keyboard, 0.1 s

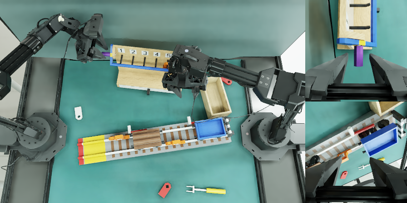R 141 829 316, 28 92 -28, 91 -35 -22, 46. L -172 812 482, 58 81 -6, -11 0 -99, 34. Camera 1035, 1 94 33, 100 -1 0

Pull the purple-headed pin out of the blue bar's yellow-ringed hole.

-
